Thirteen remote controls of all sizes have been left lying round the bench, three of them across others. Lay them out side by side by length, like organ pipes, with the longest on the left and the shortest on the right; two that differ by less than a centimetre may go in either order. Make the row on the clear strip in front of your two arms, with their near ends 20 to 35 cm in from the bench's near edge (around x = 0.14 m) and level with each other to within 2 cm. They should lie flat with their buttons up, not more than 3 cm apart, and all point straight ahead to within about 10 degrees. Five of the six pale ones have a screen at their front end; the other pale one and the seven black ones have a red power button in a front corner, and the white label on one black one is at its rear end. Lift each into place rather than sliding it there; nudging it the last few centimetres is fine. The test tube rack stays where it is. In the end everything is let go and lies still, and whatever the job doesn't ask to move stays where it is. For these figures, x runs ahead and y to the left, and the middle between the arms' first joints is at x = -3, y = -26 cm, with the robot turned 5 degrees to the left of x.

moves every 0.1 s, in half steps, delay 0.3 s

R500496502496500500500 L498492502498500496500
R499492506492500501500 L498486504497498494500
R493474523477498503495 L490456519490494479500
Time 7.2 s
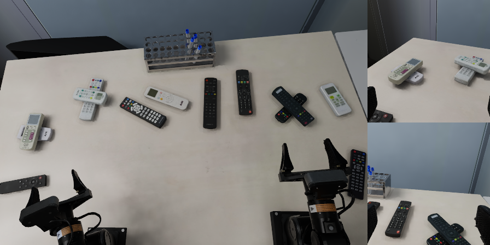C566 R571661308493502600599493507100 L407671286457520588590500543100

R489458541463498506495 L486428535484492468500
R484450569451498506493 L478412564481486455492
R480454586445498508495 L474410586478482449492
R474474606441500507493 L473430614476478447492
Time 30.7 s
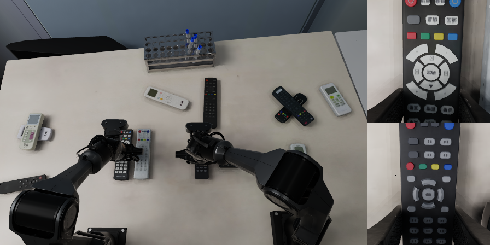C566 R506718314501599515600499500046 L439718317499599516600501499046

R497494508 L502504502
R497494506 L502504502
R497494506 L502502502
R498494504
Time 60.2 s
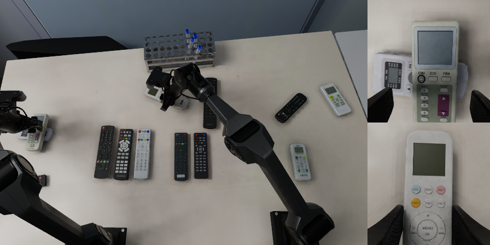C566 R473716373461590517539499592047 L359705336501599516600500499068

R501426458498522500490
R501414436500540502490
R499430409502564504490
R490456392503576506490
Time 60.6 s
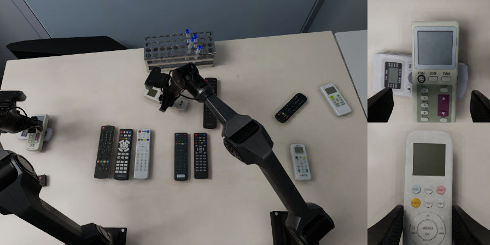C566 R473715370463591516540501592047 L359705336501599517600500499068

R490478378504582504490
R494488377502584504490
R498486379504584504490
R502484383504586504490
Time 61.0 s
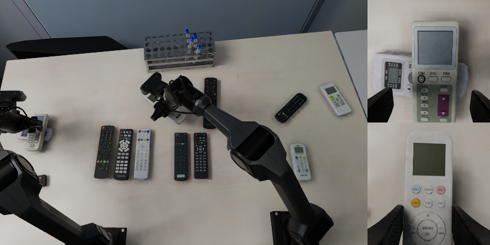C566 R473706354471592526568500573047 L359705336501599517600500499068

R505492386504584502490
R511504385502580500490
R514524411502564500490
R515540437502548498490
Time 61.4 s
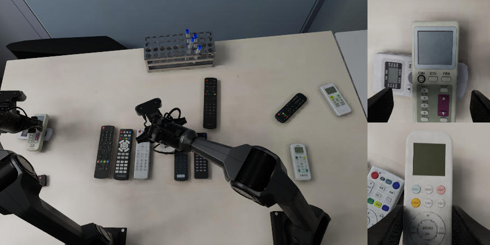C566 R471706332485591538593500536047 L359705336501599517600500499068

R515552472502528496490
R519562494501516494490
R518554504501506494490
R511540507
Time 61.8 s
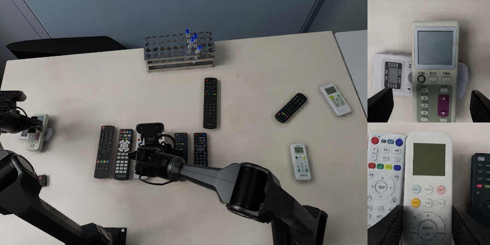C566 R470709317495591541600503505047 L359705336501599517600500499068

R507520509
R509514507
R511514507
R511514505
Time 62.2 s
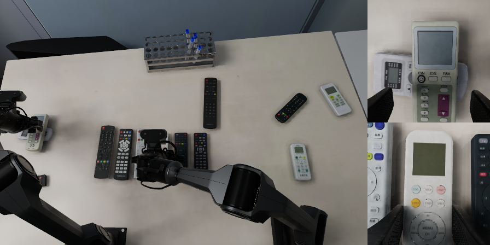C566 R471716316498591541600501501047 L359705336501599517600500499068

R511514505
R511514505
R511514505
R510512503
R510512503
R510512503
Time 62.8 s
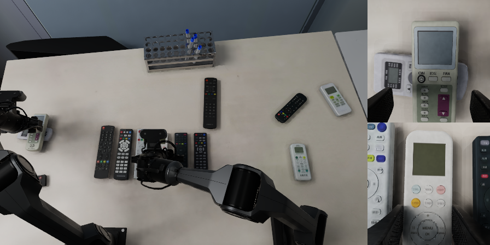C566 R471716316498591542600502501047 L359705336501599517600500499068

R515508506500504496490
R521504511
R521504511
R519504508
R517504506498504496514
R515502506498504496511
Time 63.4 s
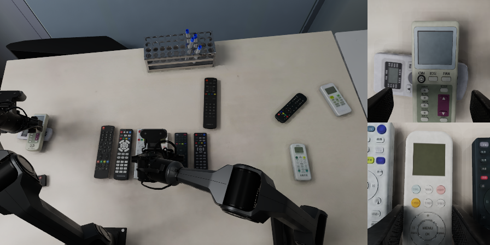C566 R471716317497590543600502501047 L359705336501599517600500499068

R514496502498502496507
R504480496
R501450494
R503422494
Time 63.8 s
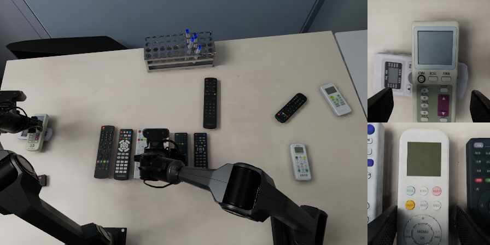C566 R473718318499591542600501500057 L359705336501599517600500499068

R520410502498498500500
R533410510498496502500
R578434525496490504504
R619462536494486501500
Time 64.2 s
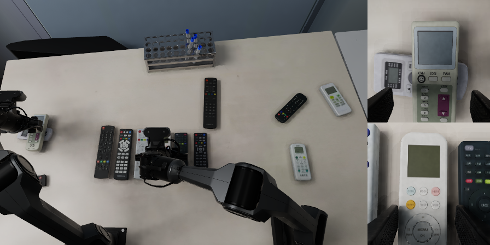C566 R475715317501591542600499500057 L359705336501599517600500499068

R644480545494484501510
R645484551493484505508
R645482551493486505508
R643480553495488507505
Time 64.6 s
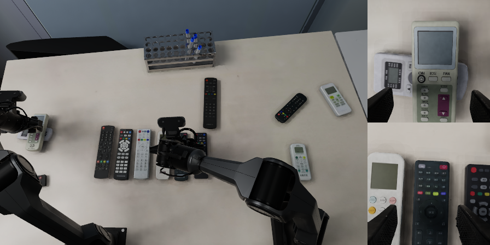C566 R490707322502592539600496504062 L359705336501599517600500499068

R643480553495490507500
R645480553497492506500
R645480555497492506500
R647480555498494504500
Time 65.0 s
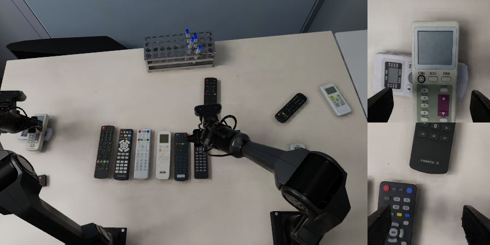C566 R518707331500594534599496510071 L359705336501599517600500499068

R646478557498494504500
R646478557498496504500
R648478560500496504500
R648478564500494504500
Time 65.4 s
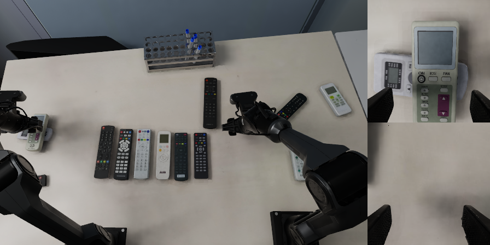C566 R545707339499596528599497511071 L359705336501599517600500499068

R650482562498492502500
R650484562496490502500
R650482560496486502500
R652482560496484502500
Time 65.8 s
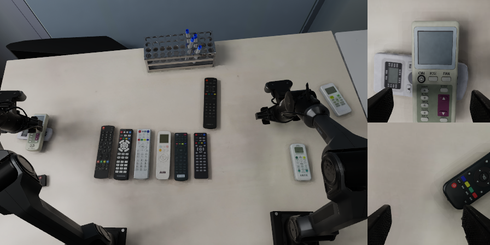C566 R572707348498597525599498512071 L359705336501599517600500499068

R652480560496482500500
R652478560496480500500
R646478557496476500500
R641478555496474500500
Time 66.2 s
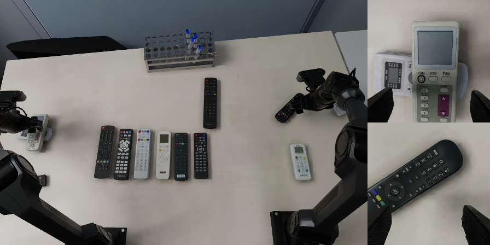C566 R599707357497598521599499517071 L359705336501599517600500499068

R602484542498478502500
R565488530498484502500
R526496519500488502500
R502500514502492502500
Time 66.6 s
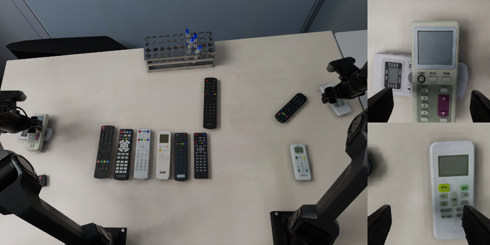C566 R625707366497599517596498527071 L359705336501599517600500499068

R495494511504494502500
R492486513506496501500
R493482511
R493480511
